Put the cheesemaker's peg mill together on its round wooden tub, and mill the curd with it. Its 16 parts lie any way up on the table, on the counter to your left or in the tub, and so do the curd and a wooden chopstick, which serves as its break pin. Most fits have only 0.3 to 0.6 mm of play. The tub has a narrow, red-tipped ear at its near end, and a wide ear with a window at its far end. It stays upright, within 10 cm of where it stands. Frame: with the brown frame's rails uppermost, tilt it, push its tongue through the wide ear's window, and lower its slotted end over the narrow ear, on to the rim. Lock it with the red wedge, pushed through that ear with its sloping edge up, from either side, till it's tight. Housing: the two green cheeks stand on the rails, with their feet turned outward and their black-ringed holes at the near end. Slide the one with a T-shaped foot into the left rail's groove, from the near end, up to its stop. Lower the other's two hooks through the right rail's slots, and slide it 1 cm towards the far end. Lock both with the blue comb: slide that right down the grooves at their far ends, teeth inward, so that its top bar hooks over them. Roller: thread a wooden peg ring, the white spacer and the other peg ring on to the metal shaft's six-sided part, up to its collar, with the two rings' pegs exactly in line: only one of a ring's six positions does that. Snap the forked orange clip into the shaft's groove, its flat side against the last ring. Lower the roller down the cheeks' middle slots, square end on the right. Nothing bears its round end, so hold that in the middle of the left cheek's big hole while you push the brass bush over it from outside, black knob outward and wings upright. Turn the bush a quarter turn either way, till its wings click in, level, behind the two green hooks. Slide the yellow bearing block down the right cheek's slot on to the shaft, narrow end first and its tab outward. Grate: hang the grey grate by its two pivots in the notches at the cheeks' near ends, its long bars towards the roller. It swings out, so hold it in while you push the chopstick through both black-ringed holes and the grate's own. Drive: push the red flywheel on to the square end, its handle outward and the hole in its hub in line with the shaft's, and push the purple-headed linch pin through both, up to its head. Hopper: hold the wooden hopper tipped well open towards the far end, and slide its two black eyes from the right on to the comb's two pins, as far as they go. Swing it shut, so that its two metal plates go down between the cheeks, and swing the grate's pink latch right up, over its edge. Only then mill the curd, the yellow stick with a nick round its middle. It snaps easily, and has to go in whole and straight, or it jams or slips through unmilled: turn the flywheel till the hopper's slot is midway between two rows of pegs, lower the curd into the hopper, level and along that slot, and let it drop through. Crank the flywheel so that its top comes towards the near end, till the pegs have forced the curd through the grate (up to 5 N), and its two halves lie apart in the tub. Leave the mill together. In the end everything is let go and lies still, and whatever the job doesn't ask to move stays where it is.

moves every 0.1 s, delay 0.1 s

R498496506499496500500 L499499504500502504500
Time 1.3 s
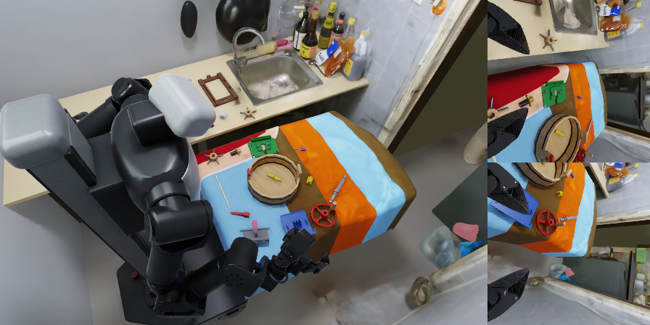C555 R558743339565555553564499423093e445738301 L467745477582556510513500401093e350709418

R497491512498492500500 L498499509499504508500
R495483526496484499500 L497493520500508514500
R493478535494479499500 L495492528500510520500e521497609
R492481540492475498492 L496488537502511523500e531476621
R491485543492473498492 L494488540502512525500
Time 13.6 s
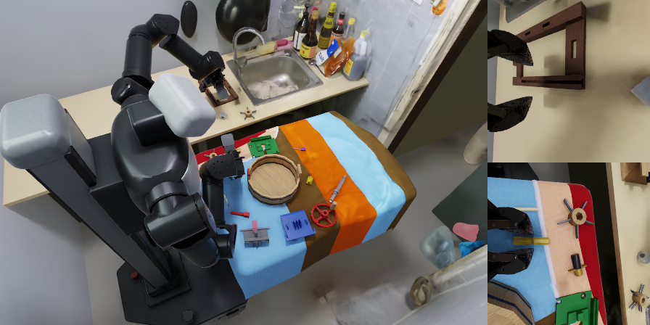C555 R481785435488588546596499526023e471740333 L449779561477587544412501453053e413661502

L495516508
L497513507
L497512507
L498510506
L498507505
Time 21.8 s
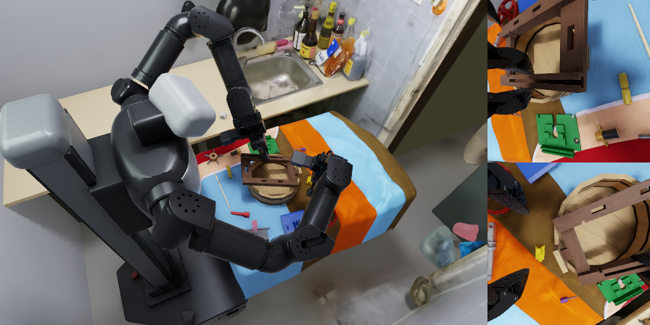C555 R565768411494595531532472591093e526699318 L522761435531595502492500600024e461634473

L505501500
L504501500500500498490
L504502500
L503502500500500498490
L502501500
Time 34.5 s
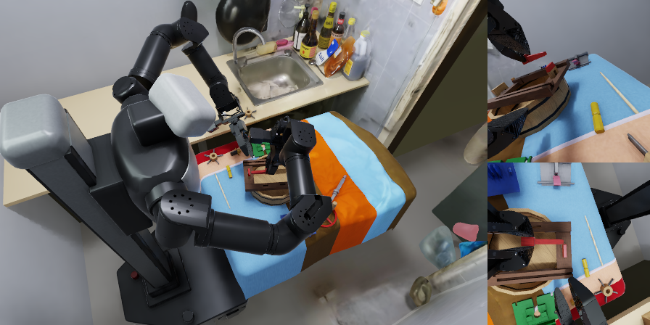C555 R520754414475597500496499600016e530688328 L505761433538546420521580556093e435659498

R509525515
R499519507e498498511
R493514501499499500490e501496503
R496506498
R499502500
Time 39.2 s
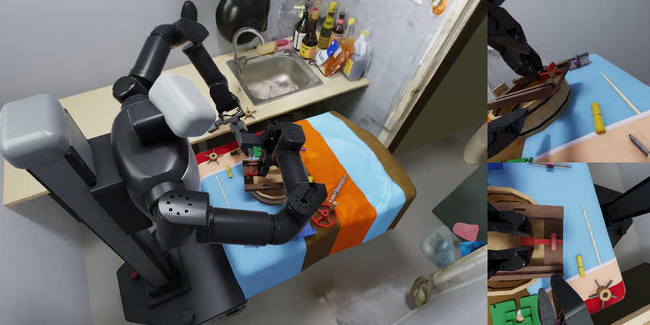C555 R512765419475597500493498600016e530687334 L505761433538546419521580556093e435659498

R498500500500500500509
R501501500500500500506
R503501500
R504501500
R503501500
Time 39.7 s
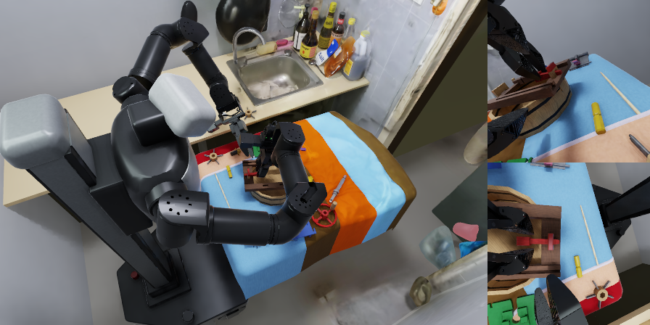C555 R511765419474597500491498600025e530687335 L505761433538546419521580556093e435659498

R503501500
R503501499
R503501499
R503501499
R503501500
R503501500
R503500500
R503500500
R503500500
R502500500
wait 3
R502494500
R504488500
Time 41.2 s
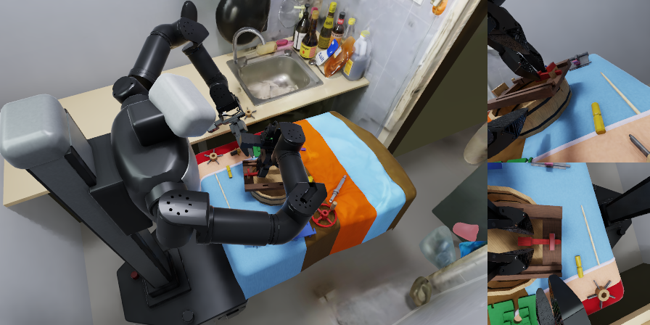C555 R511765418474597499492499600025e530687334 L505761433538546419521580556093e435659498

R506478501500502500500
R507472501
R504479501502512500500
R500489500502522500500
R494496497501525501525
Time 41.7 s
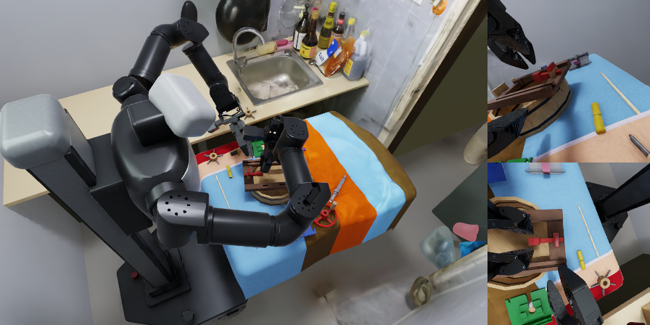C555 R514756418475597503506498600025e531684331 L505761433538546419521580556093e435659498

R491498498501525502525
R492499498502525502532
R492498498502525502520
R491498498501526502524
R491498499502526502517
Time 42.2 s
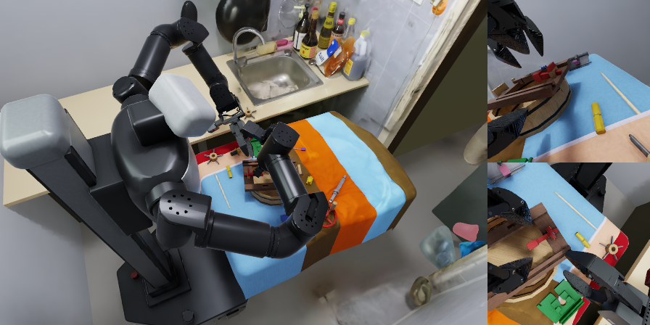C555 R512755417478596517553497585060e531687324 L505761433538546419521580556093e435659498

R491498499502526502524
R490499499502526502517
R489498500502526502511
R490497499504523505500
R492498502502514502500
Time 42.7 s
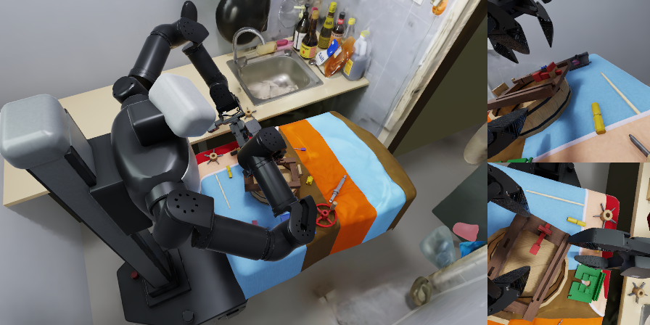C555 R509755416486595528586497551086e527697326 L505761433538546419521580556093e435659498

R499495500501522500500e512469507
R498492499501530500500e509476506
R495491498501533501500e508478501
R494488498501535502500e508477495
R497493498500532502500e507480495
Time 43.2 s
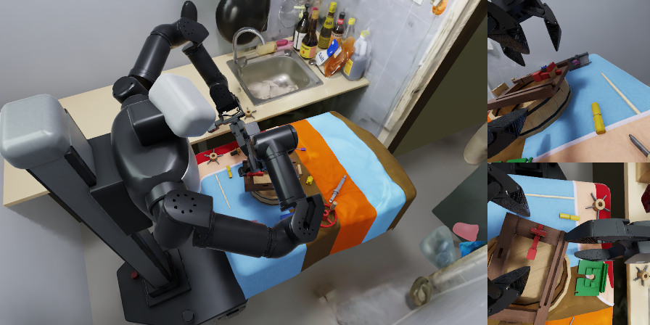C555 R507758417491594533594498533086e529692327 L505761433538546419521580556093e435659498

R503501498498527501500e505486496
R507510498497519501500e503492500
R506517499497507500500
R502516502
R499515505
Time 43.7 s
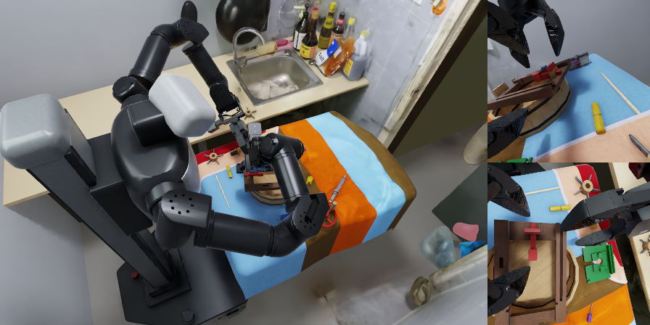C555 R507761418498594534600499508086e530688326 L505761433538546419521580556093e435659498

R498510503
R498504501e501495500
Re502494500
hold
hold
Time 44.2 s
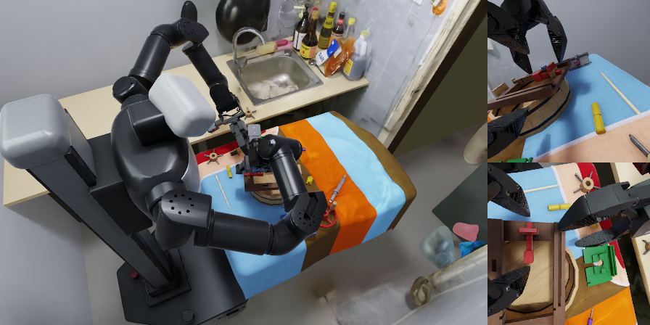C555 R507764420498594534600499508086e530689328 L505761433538546419521580556093e435659498

hold
R500500499500500500460
R500500499500500500460
R500500500500500500460
R494500500500500502460
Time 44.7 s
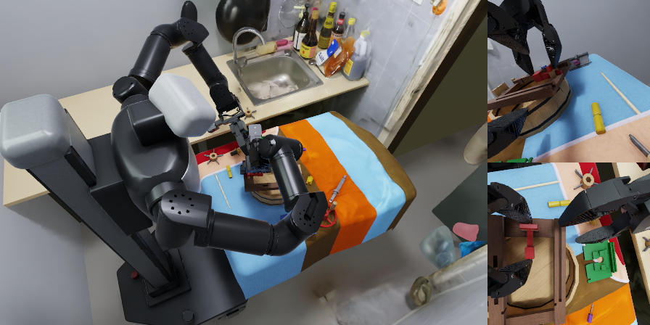C555 R509764420500594534600497507064e530689327 L505761433538546419521580556093e435659498

R494501500500500502460
R494501500500500502460
R494501500500499502460
R494501500
R494501500
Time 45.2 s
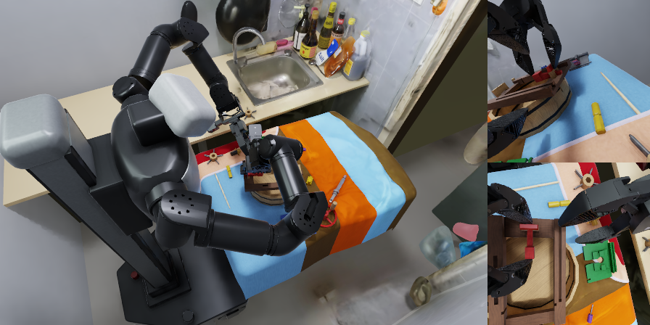C555 R509764420500594534600498507064e530689327 L505761433538546419521580556093e435659498

R494501500
R494501500
R494501500
R494501500
R494501500
R494501500
R494501500
R494501500
R494501500
R494501500
R494501500
R494500500
R494500500
R494500500500500501514
R493500500500500501508
R493500500500499501507e502493501
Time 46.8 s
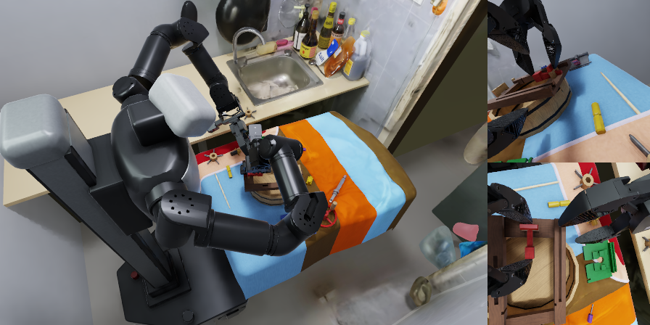C555 R508764420500594534600498507067e530689327 L505761433538546419521580556093e435659498

R496500500e502492501
R497499499
R497499499
R497499500
R497499500
R497500500
R497500500
R497499500
R497499500
R497500500
R497500500
R497499500
R497499500499500501460
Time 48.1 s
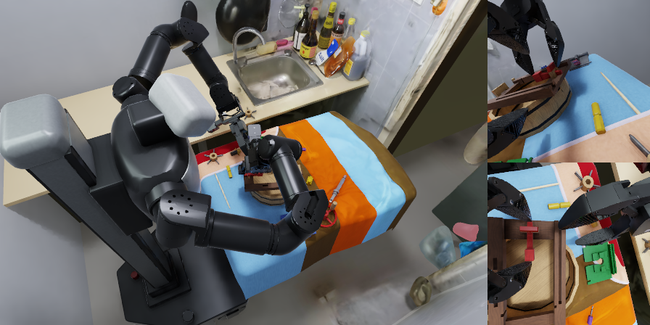C555 R508764419499594534600498507072e531687327 L505761433538546419521580556093e435659498

R497500500499500501460
R495500500500499501460
R494501500500499501460
R494501500500499502460
R494501500500499502460
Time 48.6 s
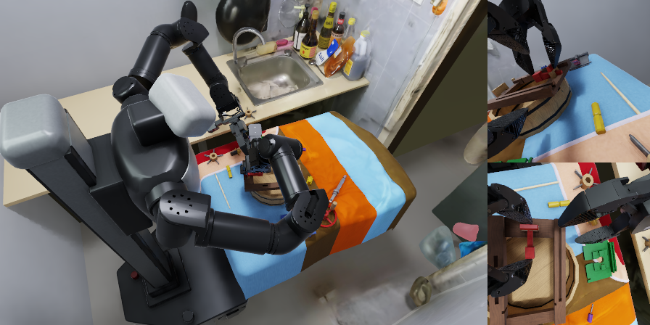C555 R509764420500594534600498507063e531686327 L505761433538546419521580556093e435659498

R494501500
R494501499
R494501499
R494501500
R494501500
R494501499
R494501499
R494501500
R494501500
R494501499
R494501499
R494501500
R494501500
R494501499500500501514
R494501499500500501514
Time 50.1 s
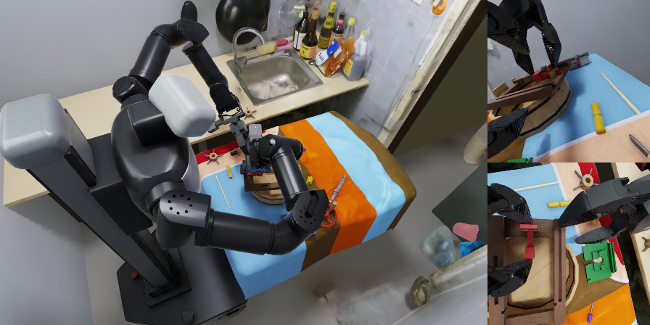C555 R509764420500594534600498507063e531686327 L505761433538546419521580556093e435659498

R494501499499499501513
R496500500499499501506
hold
hold
hold
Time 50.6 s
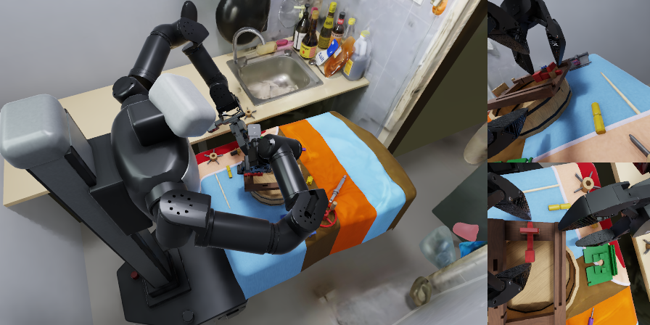C555 R507764419498594534600499507077e531686327 L505761433538546419521580556093e435659498

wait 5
R500494498 L501499502501497502500
R500488496 L502497505502493504500
R502480490 L504494509504487508500
R507475485 L506493512505482511500
R507480483 L507492513505480512500
R506486484502501498500 L506494514505478512500
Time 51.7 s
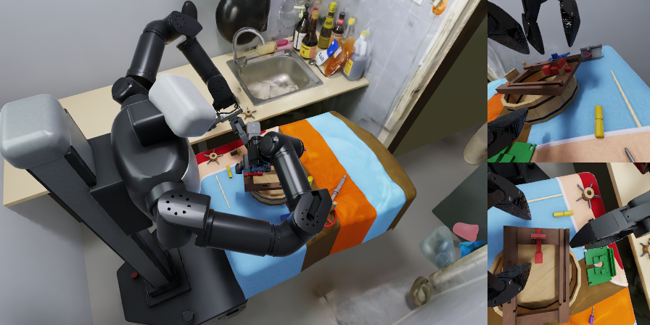C555 R505756415496594533600501508077e532682324 L508760437547557433497577563093e429655499

R505494490 L506495513506478512500
R505498497e501491494 L506496513506478513500
R505500500e502491499 L507496513505478513500
R506500498 L507497513505478512500
R505501499 L508498512506478512500
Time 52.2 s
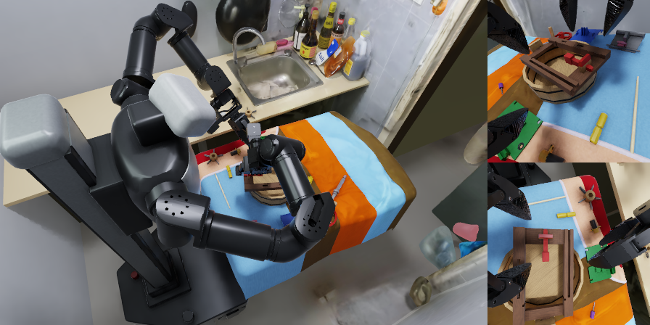C555 R506753411497594535600500508077e533679319 L511759447553576462452564560093e422650499

R505501500 L508499511506479513500
R505501500 L508501509506479513500
R504501500 L508502510506479512500e529500494
R504501500 L507504509506479513500e534502491
R504501500 L508505510506479513500
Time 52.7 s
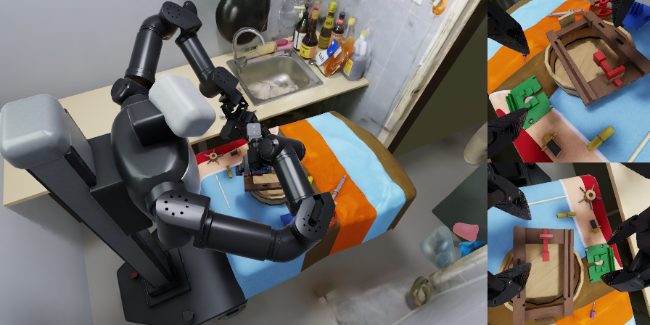C555 R506753411497594535600500508077e533679319 L514761455542591493417541538093e432648497

R505501499 L511505510506479512500
R505501499e501494499 L511506511506479512500
R503500500e501494500 L511507511506479513500
R503500499 L512509512506478513500
R503500500 L512511512506479511500
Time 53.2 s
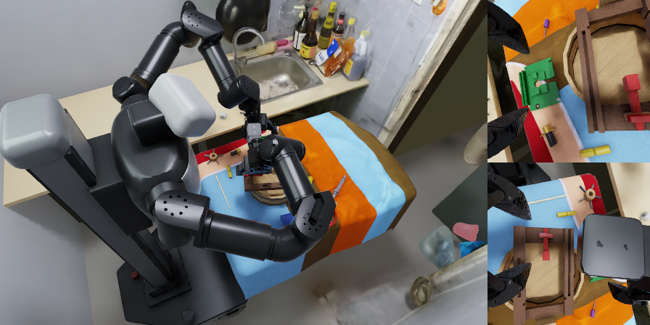C555 R506753411498594535600500508077e533677319 L517765463516598516401515504093e452651488

R503500500 L510512511506480511500
R503500500 L507510508504485509500
R503501500 L507507505503490505500
R503501500 L503503504502495502500
R502500499
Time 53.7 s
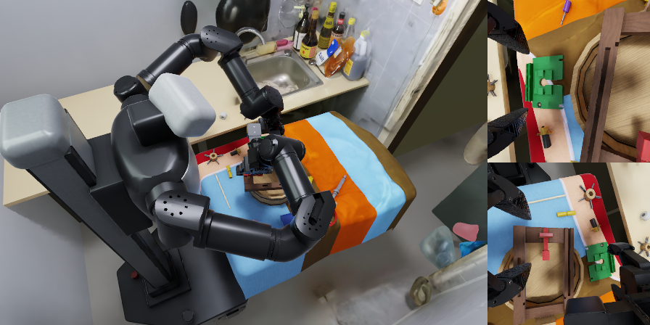C555 R506753411498594535600499508077e533677319 L520770467495597525403501478093e467657478

hold
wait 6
L499508502500499500494
L498515503500499501494
L496523505499500501490
L496526506499501500493
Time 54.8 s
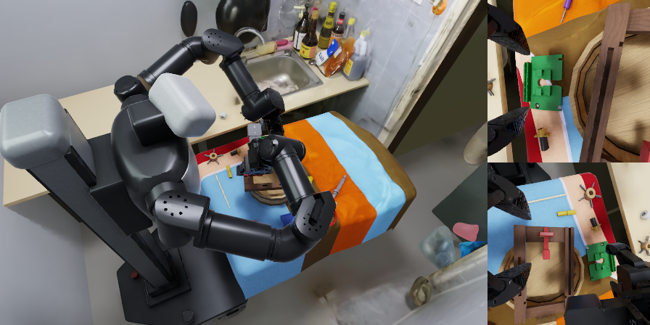C555 R507753411498594535600499507077e533677319 L520773468494597525403501476088e468660477

L494524507500500501495
L495519505
L498516504
L499515504
L499512503
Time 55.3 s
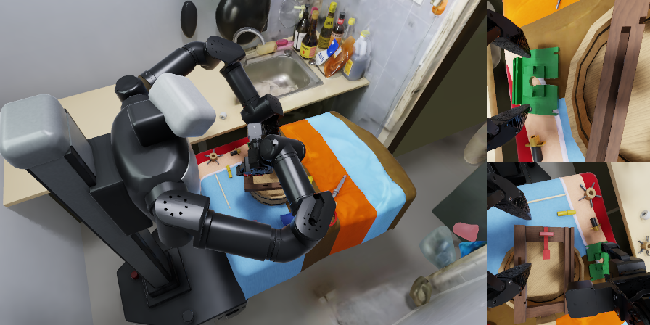C555 R507753411498594535600499507077e533677319 L519782470494597525403500476082e468665477

L499510502
L499506501
L499503501
L500501500500500500460
L500501500500500500460
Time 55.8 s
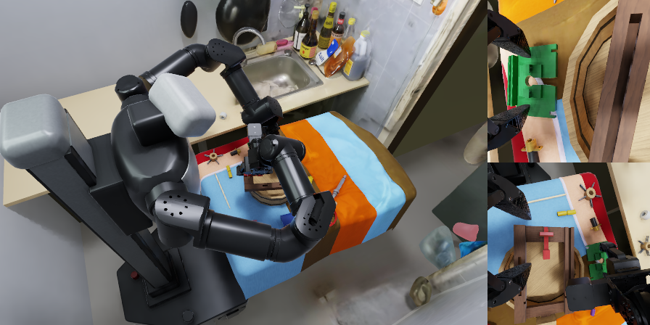C555 R507753411498594535600499507077e533677319 L519786471494597525403500476080e468668477

L499501500500500500460
L499501500500500500460
L499501500500500500460
L500501500500500500460
hold
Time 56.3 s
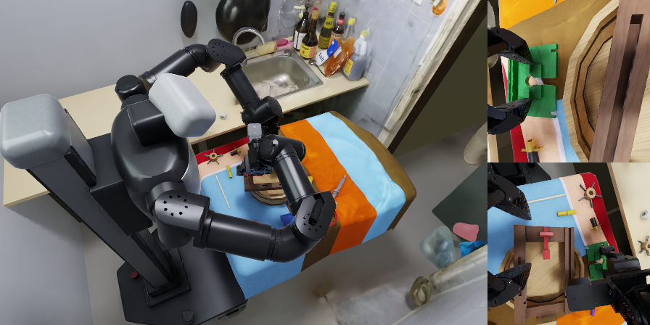C555 R507753411498594535600499507077e532678317 L519786471494597525403500476060e468667477

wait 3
R497507494502502499500 L499495500
R494513488504503499500 L499489500
R484524476506502500513 L500477499
R481530470508503499513 L501468499
R476534465510500502514 L498461494493502498490
R474534465512497505508 L493456489486504497490
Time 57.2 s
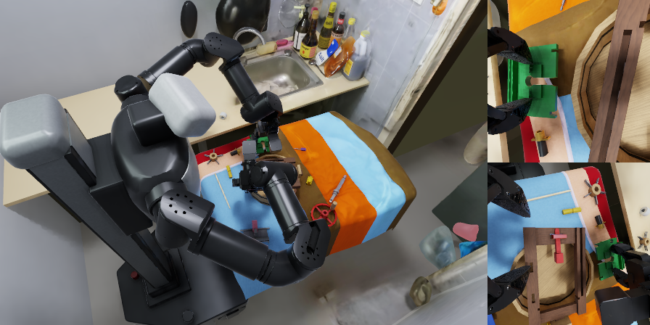C555 R505760404504590544600494502085e529685304 L518779471493597525403499476060e467663478

R479527470510497506500 L486454486479504496490
R481522475508497507500 L482455481474505496490
R490512487504499504500 L479460481473505496490
R494507492 L479466480474504496490
R496500500 L477472479473504497490
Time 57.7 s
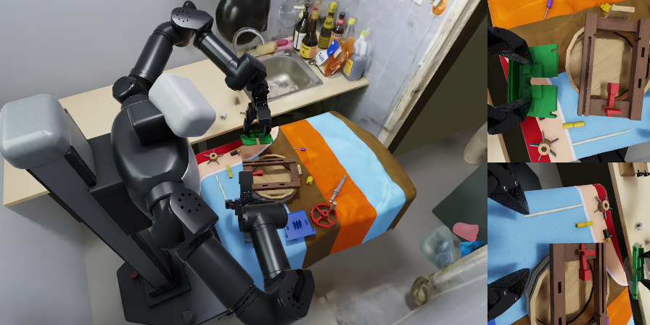C555 R498772392496581558600500506092e515689278 L510758461498599487401496486060e442652494

R498500500 L476475478472504497490
L477480478473502496490
L475485477473501497490
L473490476472501498490
L473495477473500498490
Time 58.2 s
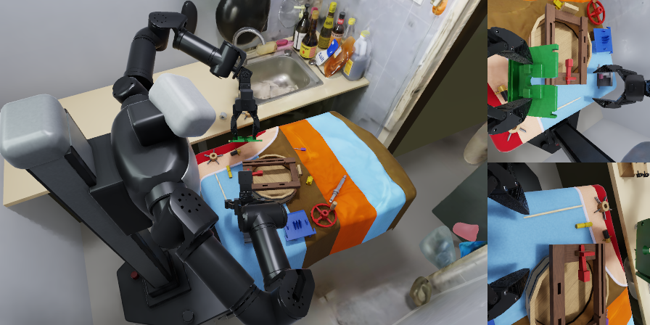C555 R497772393496581558600501506092e516689278 L497746447501578437400497495060e418662502

L472502477474499498490
L472505477475499499490
L472512478476498499490
L472517477477497499490
L476521480482498500490
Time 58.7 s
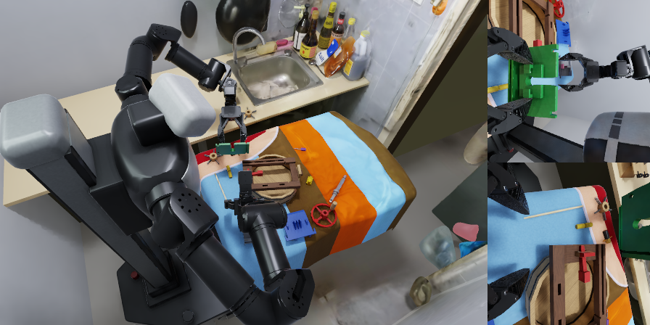C555 R497772393496581558600501506092e515689278 L485746436505545411400500495060e411672502

L483522484486499500490
L497517492492499500490
L504516497
L506506499
L502500499
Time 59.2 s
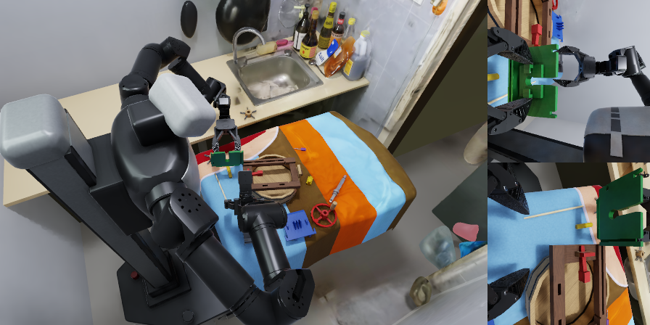C555 R497772393496581558600501506092e515689278 L480755430507526404400499492060e418682500

hold
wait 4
L504499500
L507499501
L508498501
L506499500
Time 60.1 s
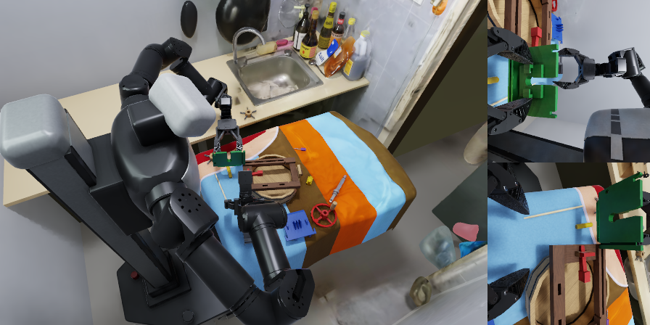C555 R497772393496581558600501506092e515689278 L481755430508526404400499492060e420682500

L504500500
L502501500
hold
L501500501
hold
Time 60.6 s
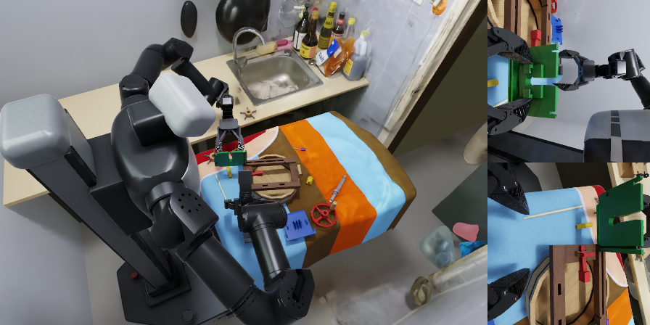C555 R497772392496581558600501506092e515689278 L483755430507526404400500492060e421682500

L501499500
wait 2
L501499499
L501500499
hold
L501500500
hold
L501500501
L501500500
L501499500
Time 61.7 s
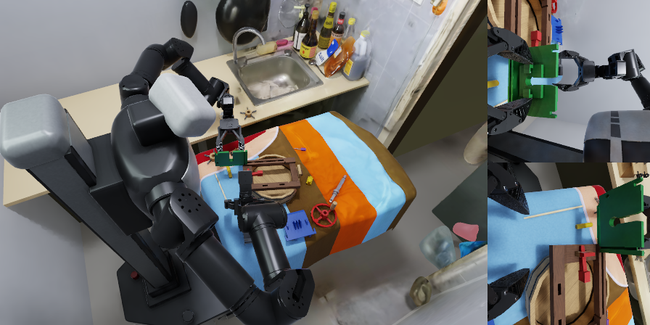C555 R497772393496581558600501506092e515689278 L484755430507526404400499492060e421682500

L503499500
L505500500
L505500500
L506500500
L506500500
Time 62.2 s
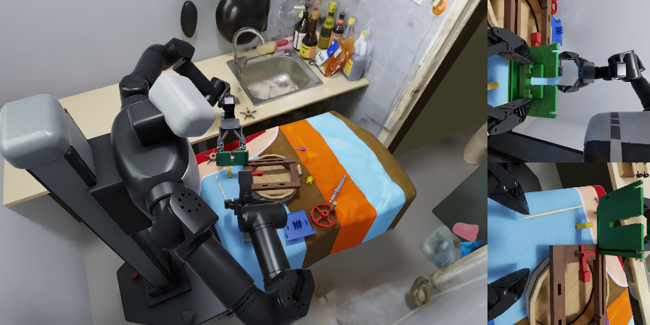C555 R497772393496581558600501506092e515689278 L485755430507526404400499492060e422683500

L505500500
L502500500
hold
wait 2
L504500500
L508500501
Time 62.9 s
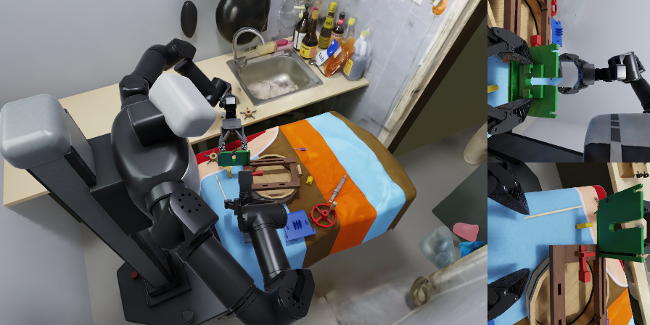C555 R497772393496581558600501506092e515689278 L487755430507526404400499492060e424683500

L509500501
L508500500
L507500500
L504500500
L504500500
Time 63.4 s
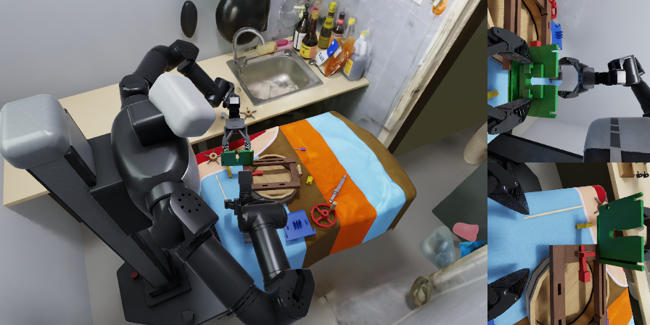C555 R497772393496581558600501506092e515689278 L490755431507526404400499492060e426684499

L505500500
L506500500
L505500500
L503500500
hold
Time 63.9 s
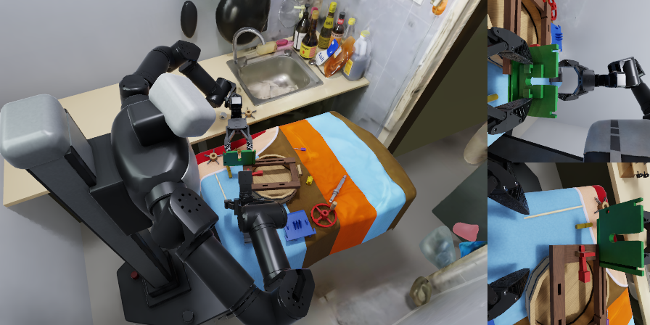C555 R497772393496581558600501506092e515689278 L492755431507526404400499492060e428684499

hold
hold
L500500500500500500514
L500500500500500500510
L500500500500500500509
hold
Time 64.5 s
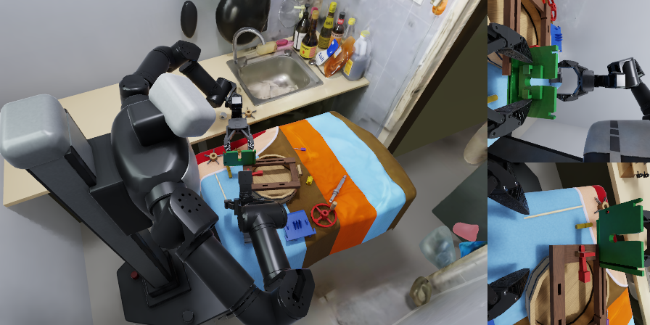C555 R497772393496581558600501506092e515689278 L493755431507526404400500492067e428684498

hold
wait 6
L504500500
L509501500
L517501501
L522500502
